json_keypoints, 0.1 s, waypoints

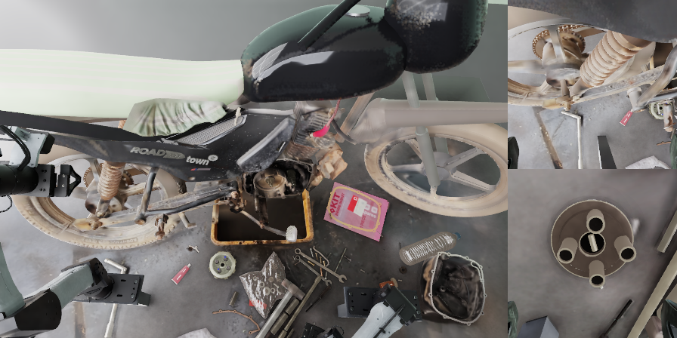R -105 -276 111, 2 -2 -100, 35 94 -1, 94. L 196 444 706, 48 -1 -88, -1 -100 1, 98. Camera -93 -13 1325, 48 0 -88, 5 -100 2
{"right": {"points": [-107.3, -274.1, 230.8, -124.9, -329.3, 111.3, -85.2, -222.7, 110.4]}, "left": {"points": [137.8, 444.8, 810.8, 195.1, 384.7, 706.0, 196.0, 502.9, 705.3]}}

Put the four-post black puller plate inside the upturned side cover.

{"right": {"points": [-109.2, -274.1, 230.2, -126.2, -329.4, 110.8, -86.3, -223.4, 109.8]}}
